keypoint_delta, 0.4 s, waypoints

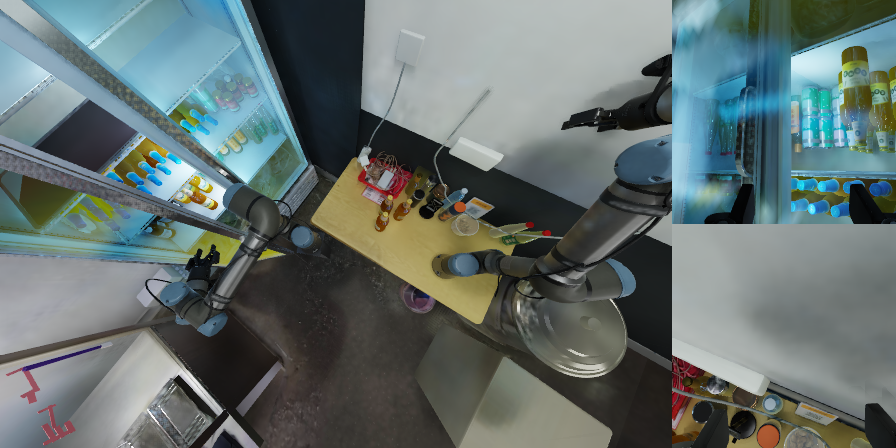R 666 521 411, 6 89 46, 99 1 -16, 88. L -691 827 115, -26 41 88, -96 0 -28, 64. Camera 1226, -9 96 26, 100 9 0

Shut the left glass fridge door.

R500500500 L474499660531503522546502494
